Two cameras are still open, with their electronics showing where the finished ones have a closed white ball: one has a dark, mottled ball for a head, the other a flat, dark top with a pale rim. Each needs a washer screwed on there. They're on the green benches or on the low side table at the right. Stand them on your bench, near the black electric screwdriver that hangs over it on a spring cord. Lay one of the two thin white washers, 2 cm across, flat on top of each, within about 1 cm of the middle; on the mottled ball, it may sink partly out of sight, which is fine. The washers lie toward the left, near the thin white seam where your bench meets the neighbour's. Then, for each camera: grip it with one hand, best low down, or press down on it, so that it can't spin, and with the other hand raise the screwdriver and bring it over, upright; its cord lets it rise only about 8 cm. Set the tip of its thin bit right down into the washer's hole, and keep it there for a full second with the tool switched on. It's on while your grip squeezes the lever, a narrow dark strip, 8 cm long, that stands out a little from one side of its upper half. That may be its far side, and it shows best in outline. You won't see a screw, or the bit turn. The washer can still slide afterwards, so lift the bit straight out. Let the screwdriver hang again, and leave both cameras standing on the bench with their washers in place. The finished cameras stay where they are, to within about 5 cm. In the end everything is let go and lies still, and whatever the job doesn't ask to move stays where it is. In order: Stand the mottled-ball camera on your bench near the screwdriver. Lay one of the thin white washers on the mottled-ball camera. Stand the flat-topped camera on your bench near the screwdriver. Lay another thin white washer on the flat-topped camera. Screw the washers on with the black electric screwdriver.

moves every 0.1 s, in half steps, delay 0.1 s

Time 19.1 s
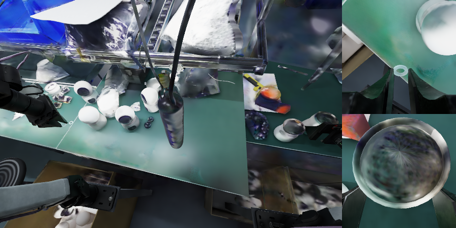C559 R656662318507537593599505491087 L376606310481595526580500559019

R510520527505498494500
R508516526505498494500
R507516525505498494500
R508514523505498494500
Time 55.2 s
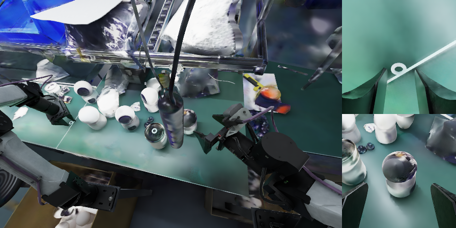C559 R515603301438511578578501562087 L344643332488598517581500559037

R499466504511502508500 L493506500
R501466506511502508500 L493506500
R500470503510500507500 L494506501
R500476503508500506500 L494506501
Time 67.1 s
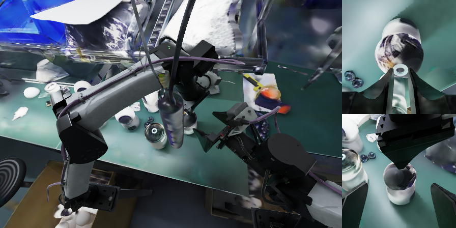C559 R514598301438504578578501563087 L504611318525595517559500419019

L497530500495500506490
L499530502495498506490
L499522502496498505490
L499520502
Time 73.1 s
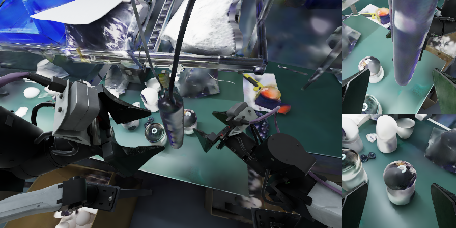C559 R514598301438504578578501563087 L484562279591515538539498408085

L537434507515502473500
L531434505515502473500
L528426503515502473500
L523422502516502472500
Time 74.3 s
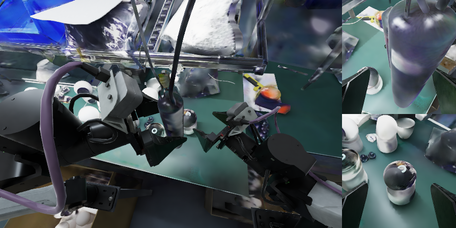C559 R514598301438504578578501563087 L494563284591514538539498408085

L503432492515502476500
L503434492514502478500
L503434492514502478500
L502438494513502479500
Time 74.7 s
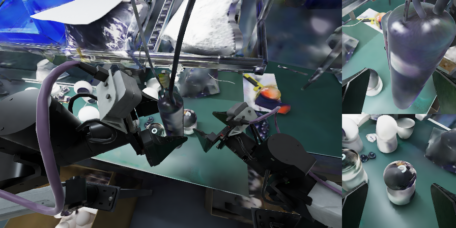C559 R514598301438504578578501563087 L495562283591513538539498408085

L500446497511502481500
L497458498509502484500
L497472498506502489500
L498488499
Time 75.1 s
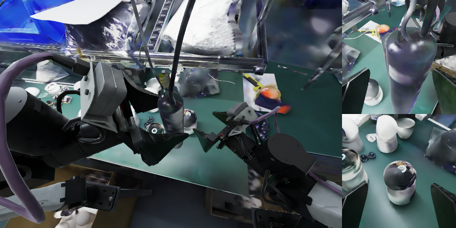C559 R514598301438504578578501563087 L495555283592504538538500408085

hold
L501510498
L501510498
L501510498
L500510500
L502510501
L500510500
L501510498
L501510498
L501510498
L502510497499508504500
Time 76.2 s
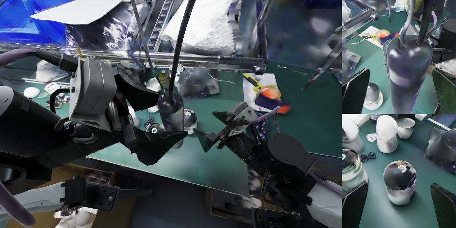C559 R514598301437504578578501563087 L495554283593501538538500407085

L502510497499514504500
L502510497499526504500
L504512495499534504500
L508512489499544504500
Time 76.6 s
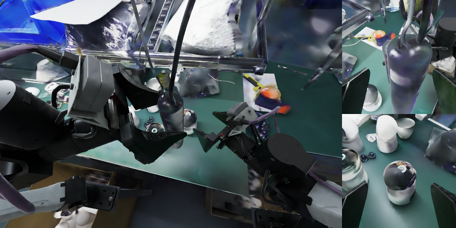C559 R514598301438504578578501563087 L495554283595501532532500405085

L511510481500550503500
L511504478500550500500
L509492474502548497500
L508480476505538494500
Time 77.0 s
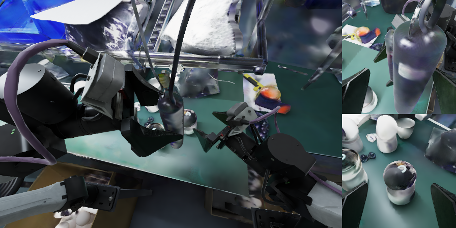C559 R514598301438504578578501563087 L495558283599505513513497401085

L507474480506530492500
L505476486506520492500
L504480495505510494500
L503482500504504495500
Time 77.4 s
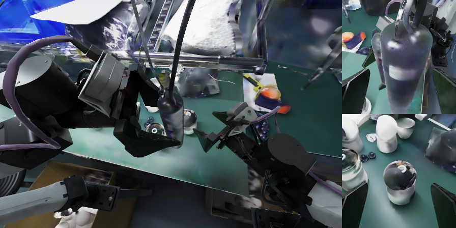C559 R514598301437504578578501563087 L495557280600504498499497400085

L502484504
L502484507
L502486507
L502492507
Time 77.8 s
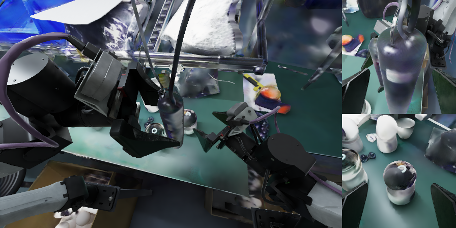C559 R514598301437504578578501563087 L496556280600502497497499400085

L500498503
hold
hold
hold
L499500502500500500460
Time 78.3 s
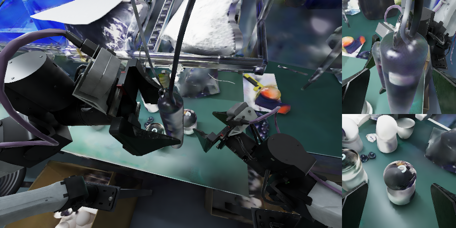C559 R514598301437504578578501563087 L496555280600502497497499400085

L499500502500500500460
L500500500500500500460
L501500498500500500460
L500500500500500500460
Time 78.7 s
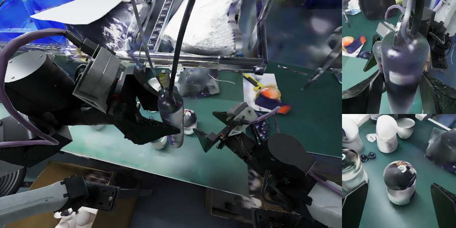C559 R514598301437504578578501563087 L496555281600502497497499400047

L500500500500500500460
L501500498500500500460
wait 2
L498500506500494500490
L494500511501490498490
L488500526502476497490
L480500540502462494490
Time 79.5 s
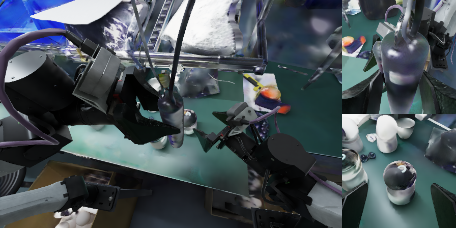C559 R514598301437504578578500563087 L496555281600502498498499400047

L472498551503448492490
L466498560503442490490
L467498562503438490490
L469498566503438490490
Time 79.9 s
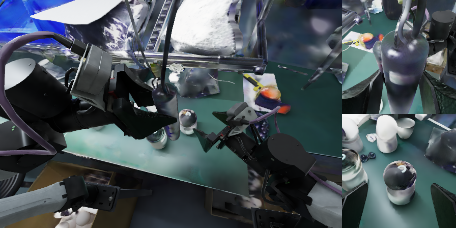C559 R514598301437504578578501563087 L493555287598500518518500402047

L473498570503440490490
L478498573504444488490
L489498576504450488490
L502498578504458488490
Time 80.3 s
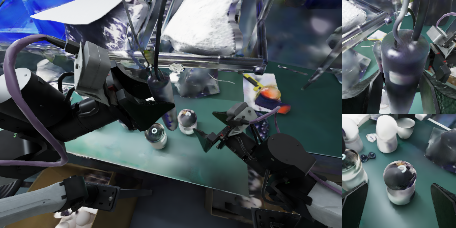C559 R514598301437504578578501563087 L490554296591496542542501409047

L516500576504466488490
L521502570504474491490
L516504556502480494490
L513506547501484496490
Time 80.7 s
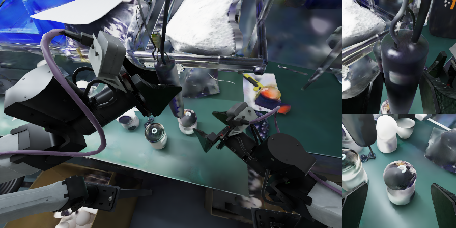C559 R514598301437504578578500563087 L495553306585489552553501415047

L509508542500486497490
L506510542498486499490
L503510540497486500490
L500512537497486500490
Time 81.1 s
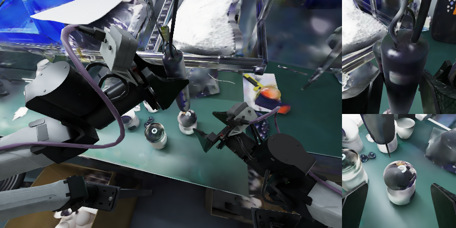C559 R514598301437504578578501563087 L498553309584486553554501416046

L498514536497486500490
L500514534497488500490
L498514533497488500490
L496516532496488502490
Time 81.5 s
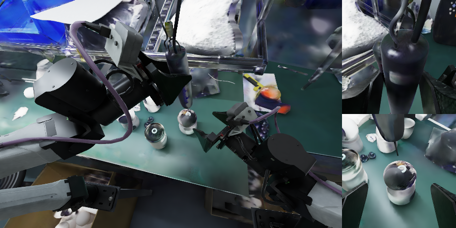C559 R514598301437504578578501563087 L500552311583485554555501416046

L497516530496488502490
L495518526496488502490
L494518525496488502490
L491518523495488504490
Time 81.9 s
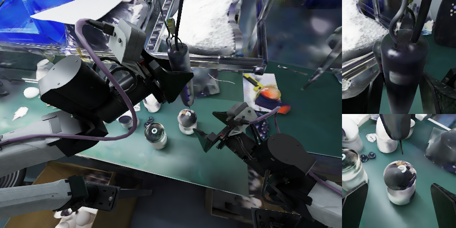C559 R514598301437504578578501563087 L501552312583484554555501416046

L491518523495488504490
L491518523495488504490
L491518523495488504490
L491520518495490504490
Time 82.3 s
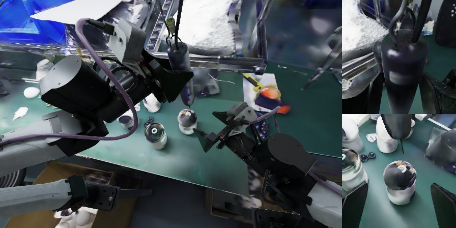C559 R514598301437504578578501563087 L500552313582484555556500417046

L492520514496492505490
L496520509496496505490
L499520504496498505490
L500520503496500505490
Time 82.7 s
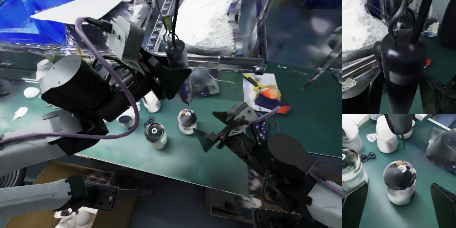C559 R514598301437504578578501563087 L499551315580483558559500419046

L502522501496500505490
L502520501496502505490
L502520501496502505490
L503520500496502505490
L502520497496502505490
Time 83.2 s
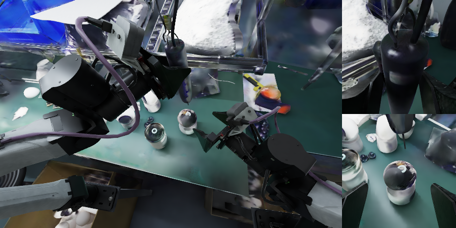C559 R514598301437504578578500563087 L499552315579483559560500420046

L504518495496502505490
L504518495496502505490
L502516497496502505490
L504516495496502505490
L502514497
L502512497
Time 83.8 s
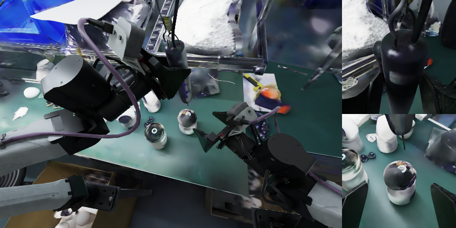C559 R514598301437504578578500563087 L499552316579484559560500420046

L502510497
L502508497
L502504497
L502502497
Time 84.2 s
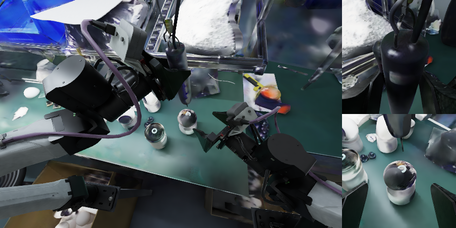C559 R514598301437504578578500563087 L499554316579486559560500420046

L502500497
L502498497
L502498497
L502498497
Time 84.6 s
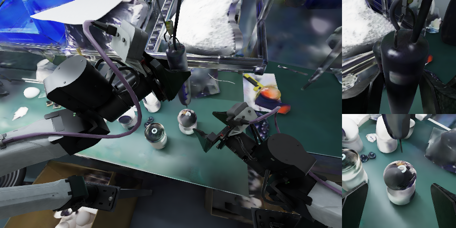C559 R514598301437504578578500563087 L499554315580486559560500420046

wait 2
R498512503 L504506495499502502490
R496524505498500499500 L506514495496502505490
R492550511497500498500 L506516495496500505490
R489566514497500498500 L504512498
R492558511498502499500 L504510498
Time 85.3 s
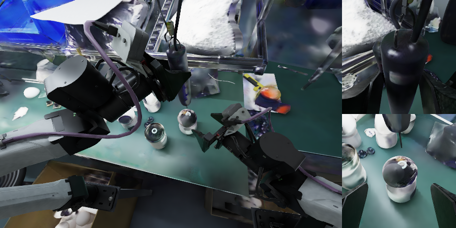C559 R513604303438508578578500563087 L499555315580487559559500419046

R494558511500502500500 L502508501
R492550514502502501500 L502506501
R494544515 L500506500
R487546521502500501500 L499504502
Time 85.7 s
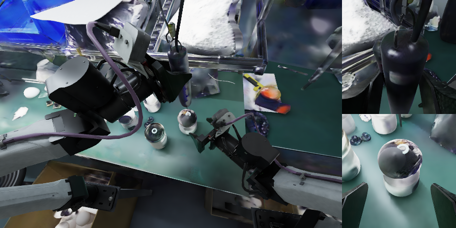C559 R511618305438515577578500563087 L500555315580488558559500419046

R480538530505502504500 L498504503
R472534541506500505500 L498502503
R465522551508502506500 L498502503
R461504553511500508500 L498502503
